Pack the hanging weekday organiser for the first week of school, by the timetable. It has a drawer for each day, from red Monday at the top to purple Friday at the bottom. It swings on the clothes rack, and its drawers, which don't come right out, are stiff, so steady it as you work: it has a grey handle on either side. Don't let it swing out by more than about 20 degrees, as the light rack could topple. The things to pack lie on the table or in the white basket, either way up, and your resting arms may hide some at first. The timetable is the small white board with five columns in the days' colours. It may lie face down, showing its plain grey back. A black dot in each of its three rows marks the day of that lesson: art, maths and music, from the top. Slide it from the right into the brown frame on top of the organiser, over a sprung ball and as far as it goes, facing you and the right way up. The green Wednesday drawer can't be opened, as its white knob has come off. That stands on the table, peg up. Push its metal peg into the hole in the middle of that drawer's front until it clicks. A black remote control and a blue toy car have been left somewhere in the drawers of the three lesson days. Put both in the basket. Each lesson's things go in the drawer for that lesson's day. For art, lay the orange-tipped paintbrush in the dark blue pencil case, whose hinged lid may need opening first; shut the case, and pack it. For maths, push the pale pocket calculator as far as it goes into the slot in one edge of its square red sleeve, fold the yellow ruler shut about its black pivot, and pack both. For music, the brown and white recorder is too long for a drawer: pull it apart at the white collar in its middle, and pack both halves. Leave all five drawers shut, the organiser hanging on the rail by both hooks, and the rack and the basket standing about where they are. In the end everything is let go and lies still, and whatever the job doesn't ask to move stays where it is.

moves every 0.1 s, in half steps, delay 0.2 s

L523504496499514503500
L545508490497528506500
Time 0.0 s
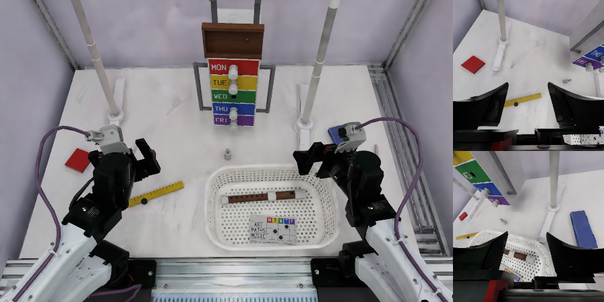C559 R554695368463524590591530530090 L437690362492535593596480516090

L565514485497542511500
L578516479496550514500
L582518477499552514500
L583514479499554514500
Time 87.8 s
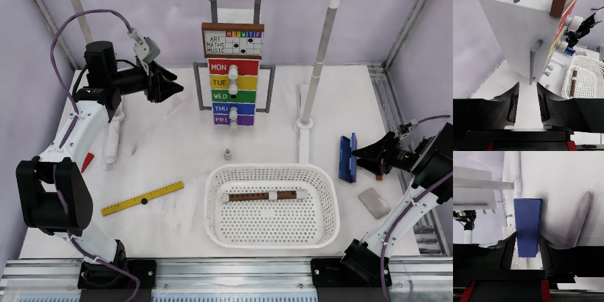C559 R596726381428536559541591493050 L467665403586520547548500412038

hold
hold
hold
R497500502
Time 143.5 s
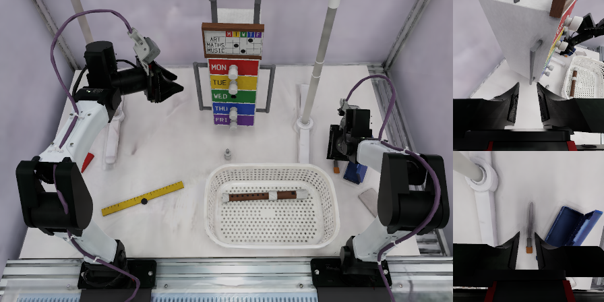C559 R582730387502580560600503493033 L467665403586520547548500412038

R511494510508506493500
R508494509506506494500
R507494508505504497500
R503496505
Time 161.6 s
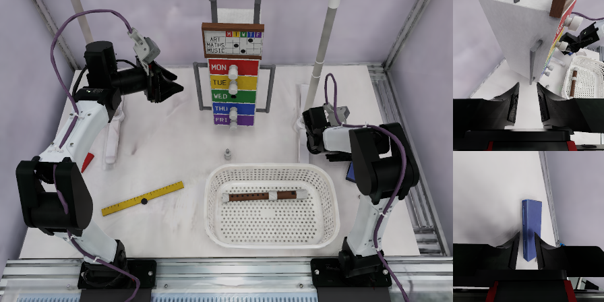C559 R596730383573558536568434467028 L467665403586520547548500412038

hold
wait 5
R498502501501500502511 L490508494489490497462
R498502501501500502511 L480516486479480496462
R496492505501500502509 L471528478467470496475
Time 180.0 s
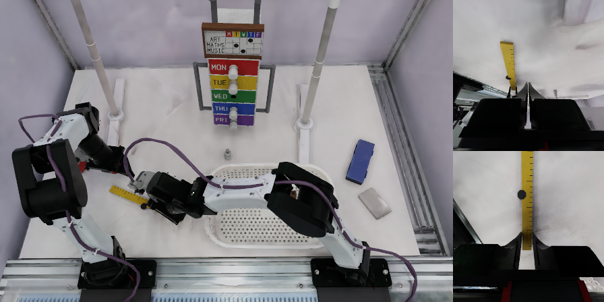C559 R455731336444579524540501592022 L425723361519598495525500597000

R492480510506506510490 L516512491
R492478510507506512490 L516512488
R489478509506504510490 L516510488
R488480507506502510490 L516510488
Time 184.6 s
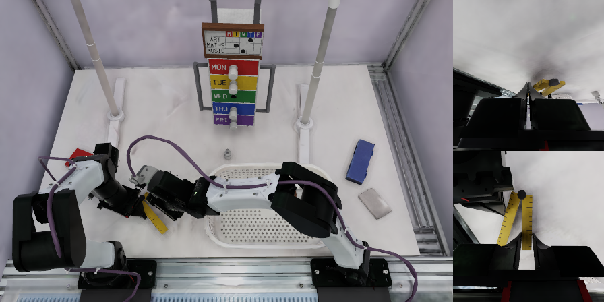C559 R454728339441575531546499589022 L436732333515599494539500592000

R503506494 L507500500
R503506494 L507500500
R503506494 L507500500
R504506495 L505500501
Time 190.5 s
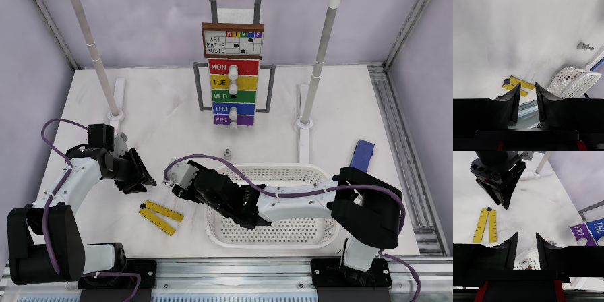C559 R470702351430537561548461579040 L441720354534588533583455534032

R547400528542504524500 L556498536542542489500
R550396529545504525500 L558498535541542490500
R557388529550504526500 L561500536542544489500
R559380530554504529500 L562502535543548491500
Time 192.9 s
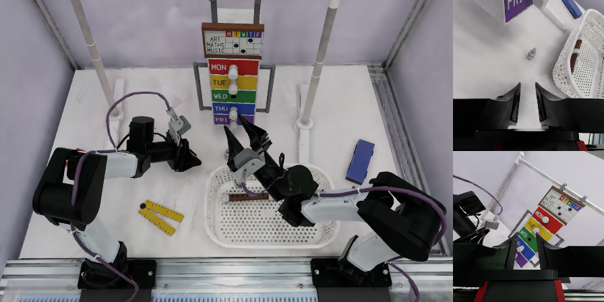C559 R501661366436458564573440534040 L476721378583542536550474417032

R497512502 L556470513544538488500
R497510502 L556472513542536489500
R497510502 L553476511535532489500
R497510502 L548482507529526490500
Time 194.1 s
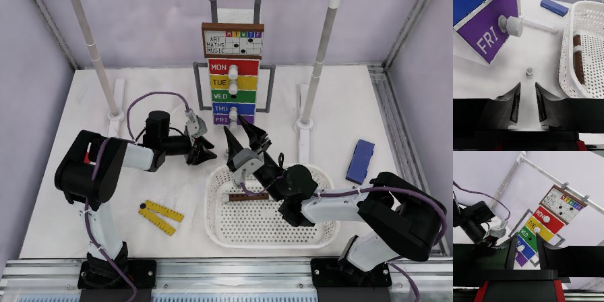C559 R501662367435460564572439534040 L489721384591531526529496404032

L520484498510510494500
L520484498510510494500
L520484495510510494500
L518488494509510492500
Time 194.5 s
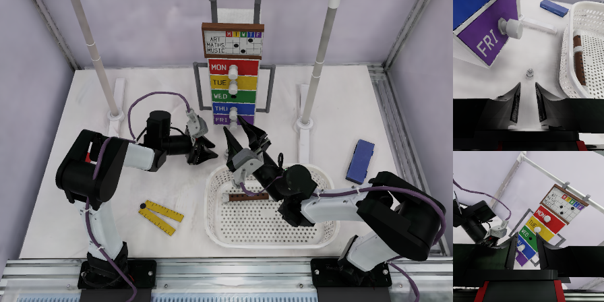C559 R500662367435460565572439534040 L489721384592530526528497404032

L513492495506508494500
L505496497502504496500
hold
hold
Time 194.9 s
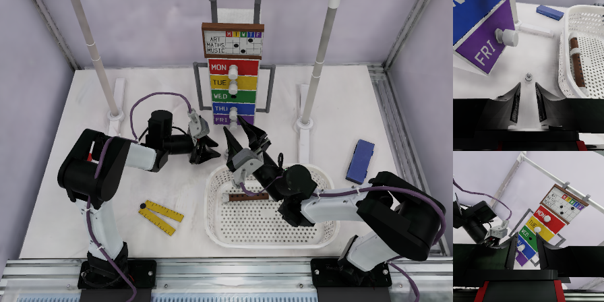C559 R500662367435460565572439534040 L492720384593527523524500403032

hold
hold
hold
L507508500
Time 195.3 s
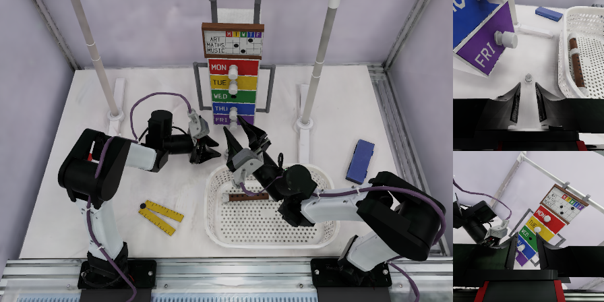C559 R500662367435460565572439534040 L492719384594526523523501403032

L516514504
L526520505
L528522509
L520514514
L513506518503492501500
L512504521503492501500
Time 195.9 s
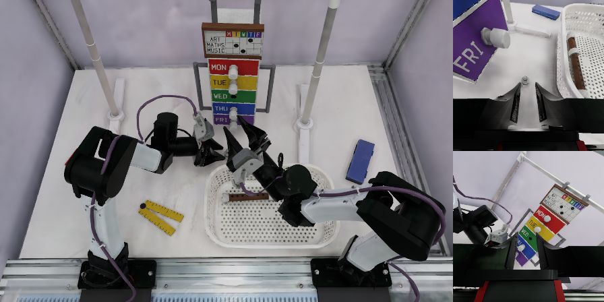C559 R500662367435460565572439534040 L496722382594527520521499402032

L514506520503492501500
L516508519501494502500
L515508517501494502500
L513506518501494502500
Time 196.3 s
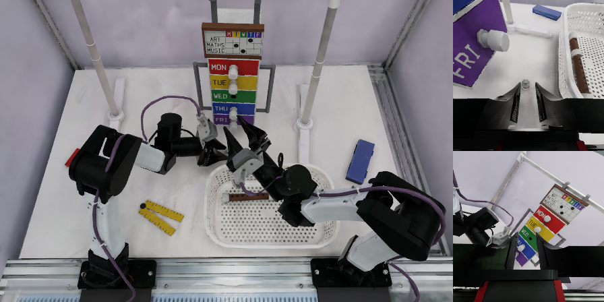C559 R500662367435460565572439534040 L498723383594526520521500402032

L509504516501492502500
L504504514500492500500
L501504513500492500500
L498504513498494501500
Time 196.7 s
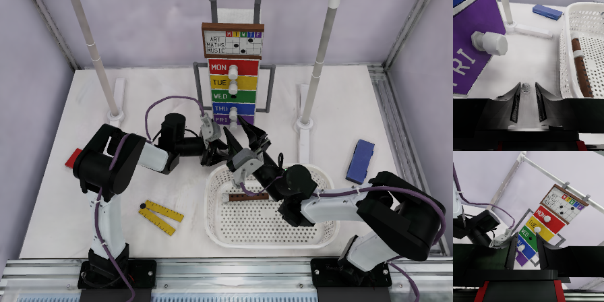C559 R500662367435460565572439534040 L500724384594526520521500402032

L497504511499494503500
L497504511499494503500
L499504510499494503500
L499504505
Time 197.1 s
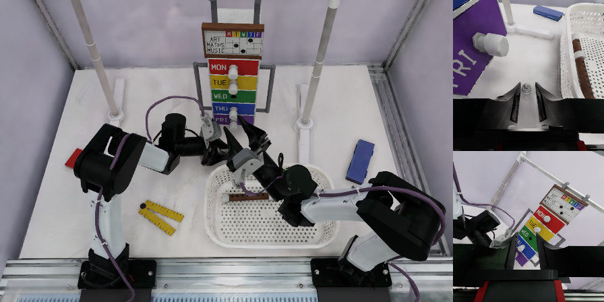C559 R500662367435460565572439534040 L500724384594526521522501402032

L499504503
hold
hold
hold
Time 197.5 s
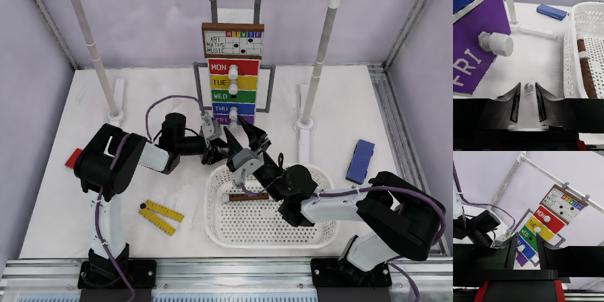C559 R500662367435460565572439534040 L500724386593527524524501403032

hold
hold
hold
hold
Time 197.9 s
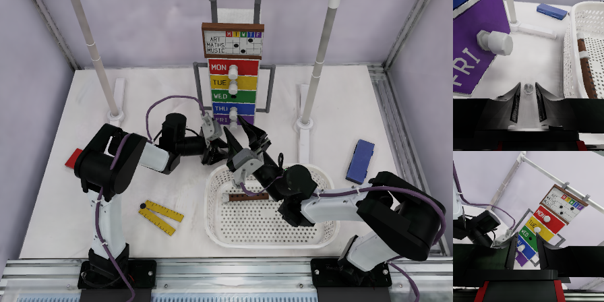C559 R500662367435460565572439534040 L500724386593527524524501403032

L500500500499500498468
L500500500499500498468
L500498500500500500480
L500498500502502499481
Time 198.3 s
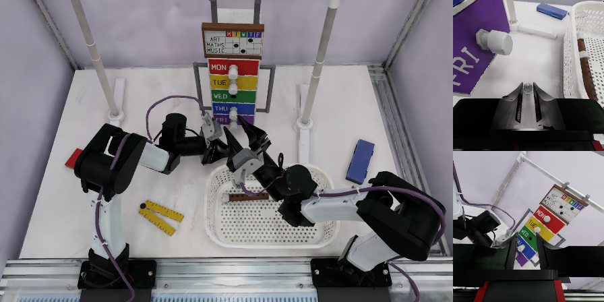C559 R500662367435460565572439534040 L500724386593527524524500403020

L500498500502502499481
L500498500502502499481
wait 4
L494470497501500497490
L490440494500498496490
L490432494
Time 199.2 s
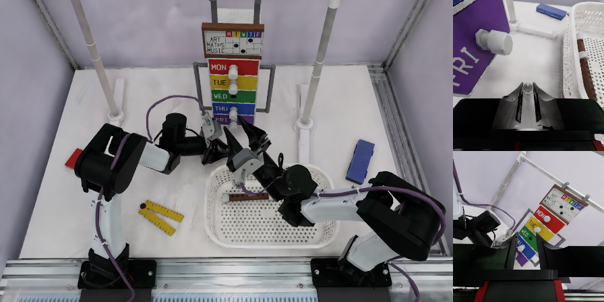C559 R500662367435460565572439534040 L500724385594527523524500403020

L470416488492494491490
L448414482484490484490
L436432475476488484490
L433442470469486483490
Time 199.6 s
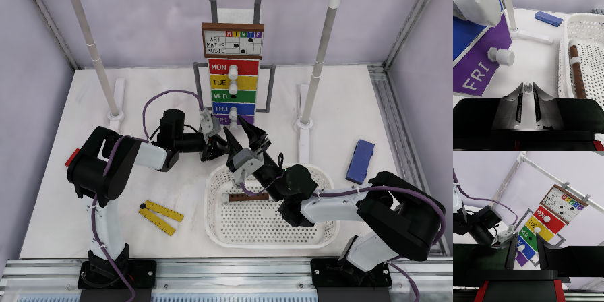C559 R500662367435460565572439534040 L499716385594524523524499403020

L444444468467486483490
L458434472467486480490
L464426475466484478490
L476424479466484478490
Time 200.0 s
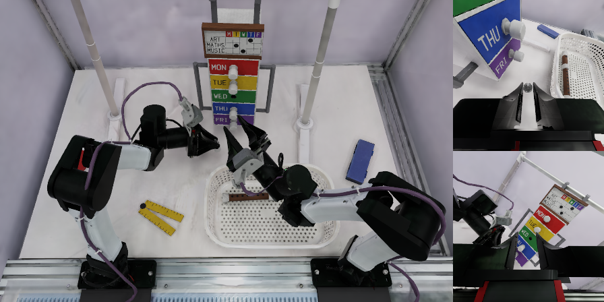C559 R500662367435460565572439534040 L491708384594520527530489405020

L485424483466484478490
L496424486466484478490
L502422487466482478490
L503418494468480477490
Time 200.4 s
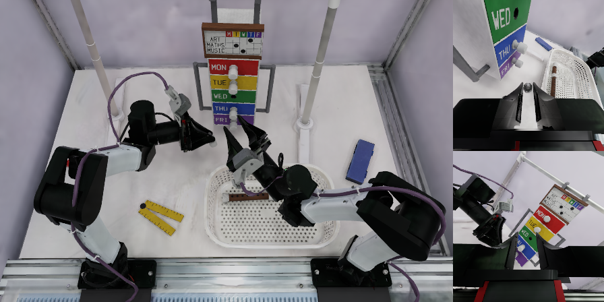C559 R500662367435460565572439534040 L488696382594513531534472410020

L503412498468480477490
L503408501470480476490
L503404501470480476490
L500396500469478474490
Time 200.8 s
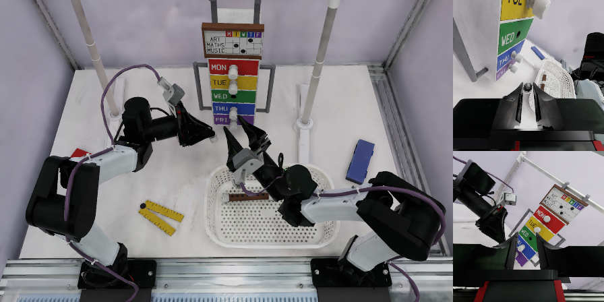C559 R500662367435460565572439534040 L488687381593509535535455418020

L496388498465476472490
L495410499472478477490
L495418499472478477490
L496426500471480478490
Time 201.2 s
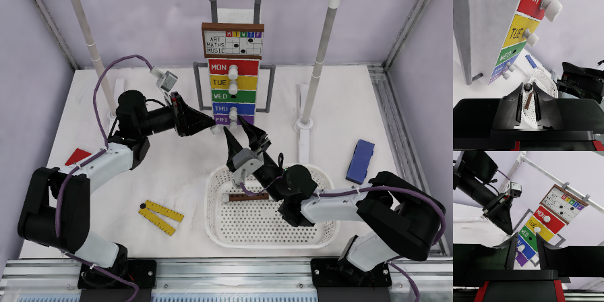C559 R500662367435460565572439534040 L489674381591504540535440428020

L497444502475482482490
L497436502480482482490
L497438499483482482490
L497438499484484484490
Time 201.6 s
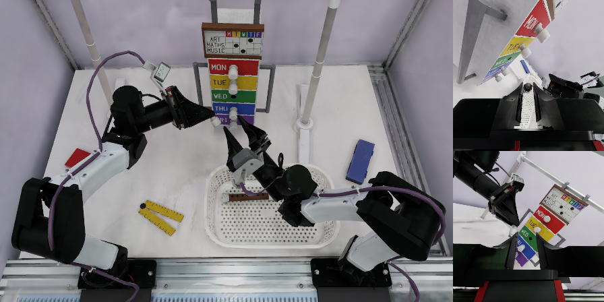C559 R500662367435460565572439534040 L488666380589502545533429438020

R487488513 L500424500483482482490
R476476526 L500414500481480479490
R475476524 L500428500485482483490
R483486519 L497448499490486487490
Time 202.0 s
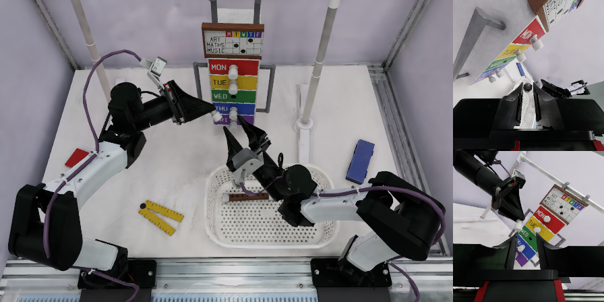C559 R500661367435459564572439534040 L489660380587500549531421447020

R493504509 L492470502493488492490
R494510506 L492482502495490496490
R496508505 L492482502500490496490
R496506505 L494478501502490496490
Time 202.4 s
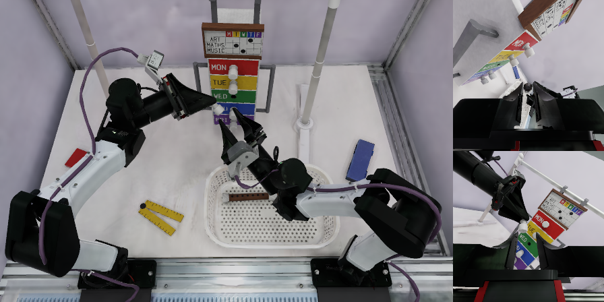C559 R498658369436458564573440533040 L490655380586499552528417452020

R496504505 L494478501505492497490
R498502504 L496482498503496498490
L499490498
hold
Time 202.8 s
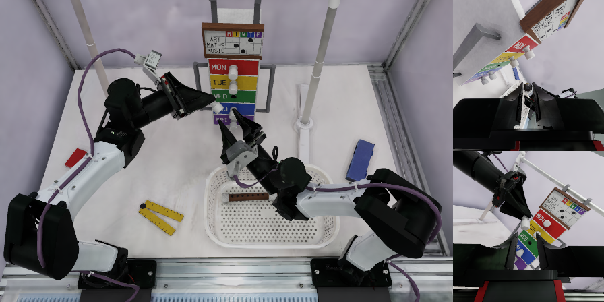C559 R497659370435460565572439534040 L489653380584498555529416454020

hold
hold
hold
hold
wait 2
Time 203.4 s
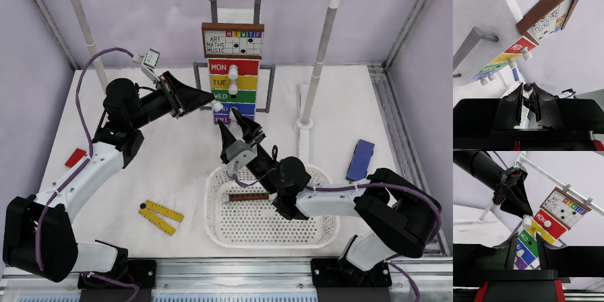C559 R497659370435460565571439534040 L489652380583498556529416453020

hold
R492494507
R483490515
R477488520
R477492520
R485498514
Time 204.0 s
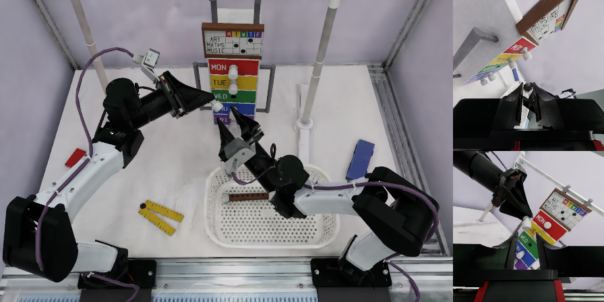C559 R496658371435459564572440534040 L489652380583498556529416453020

R488500512
R490500511
R488500512
R488500512
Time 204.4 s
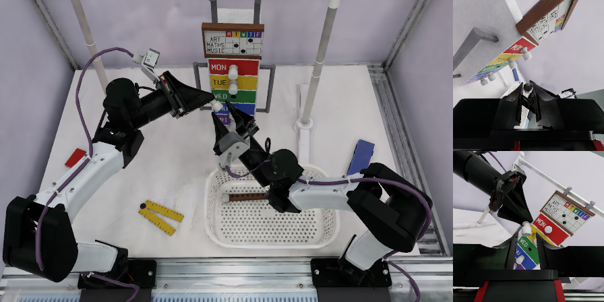C559 R493656373436459564572440534040 L489652380583498556529416453020

R486500511
R487500510
R491500508
R496506505
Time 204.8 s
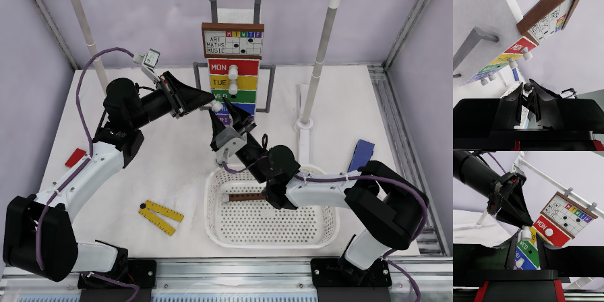C559 R491655375436459564572440534040 L489652381583498556529416454020

R498506501
R498506501
R498506501
R498506501
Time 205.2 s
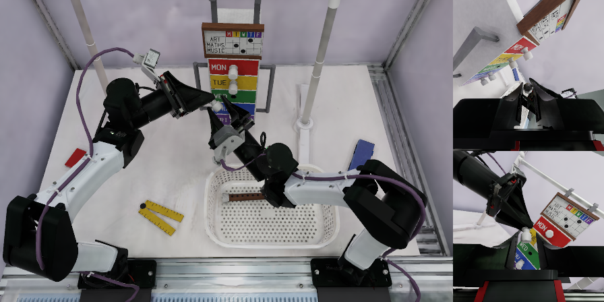C559 R491655376435459565572440534040 L489652381583498556529416454020

R498504501
hold
hold
hold
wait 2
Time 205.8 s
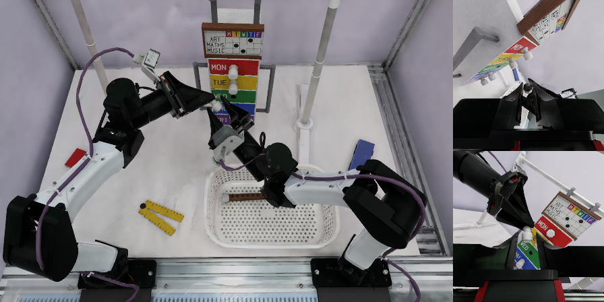C559 R490656376435460565572439534040 L489652381583498556529416454020

R500500500501500502460
R502500499501500502460
R502498499501500502474
R501498497501498502477
R499498498501498502477
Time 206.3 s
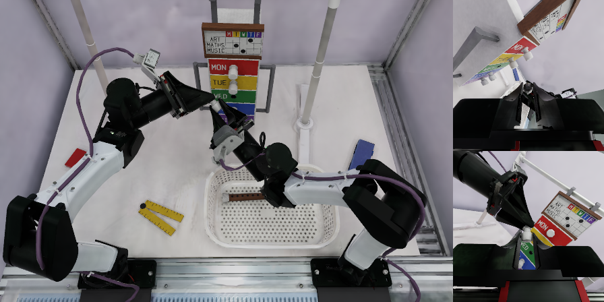C559 R491656376435460565572439534023 L489652381583498556529416454020

R499498498501498502477
hold
hold
hold
hold
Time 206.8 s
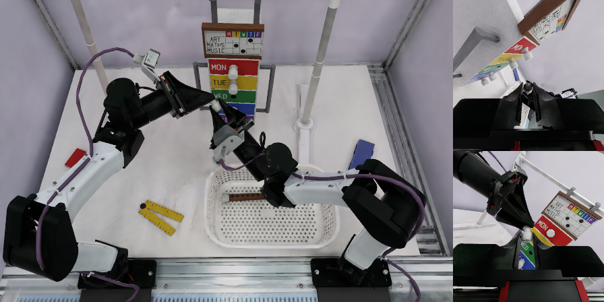C559 R490656376435460565572439534023 L489652381583498556529416454020

L499498498500500500514
L499498498500500500513
L499498498500500500512
hold
R504500500
R504500502
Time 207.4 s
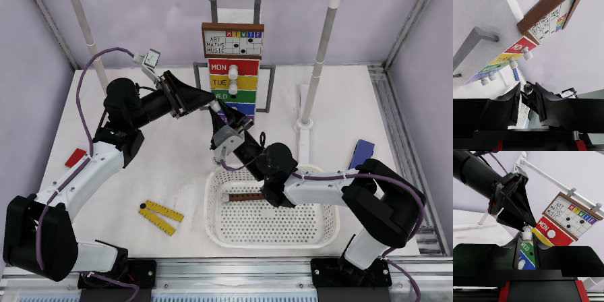C559 R490656376434459564572440535023 L489652381583498555529416454032

R504500502
R504502502 L475502485504500502500
L448506468509502507500
L447506466509502507500
R512514493492508502490 L448526487518502515500
R524526486485514506490 L460550512523504524500
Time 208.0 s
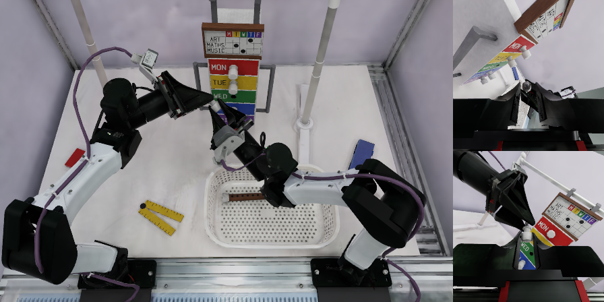C559 R490656376434459563572440535023 L486651379584497555529417452032

R525532488476520510490 L467572531525504531500
R524534490471522515490 L469574542528502535500
R522522494469524518490 L472566540531504533500
R523522500468524517490 L476554538534504534500
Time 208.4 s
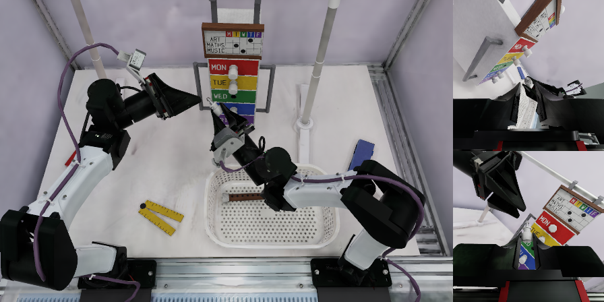C559 R491659375438462569574443535023 L480653379584498554535426442032

R523524503467524515490 L473544537534504531506
R518524503467524515490 L472536535536504530506
R518518503468524517490 L471536533535504528505
R515510503469524518490 L471540533532504527500
